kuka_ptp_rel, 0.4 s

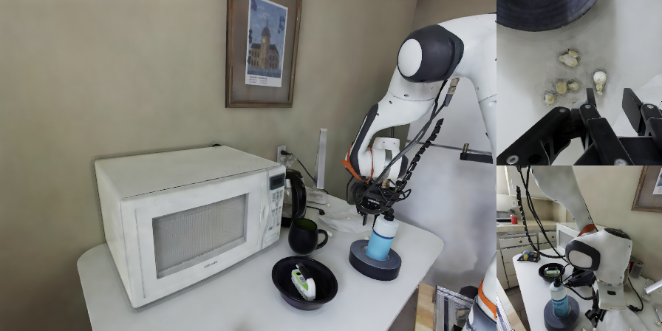R joints -21 25 -30 -132 27 152 24, 308 -421 72, 0 0 -100, 99 -13 0, 34. Camera 173 548 544, 59 -76 -28, -78 -62 4

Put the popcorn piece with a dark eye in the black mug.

PTP_REL {A1 -4.24, A2 3.57, A3 4.98, A4 0.93, A5 2.05, A6 3.05, A7 -7.78}
GRIP(27.0)
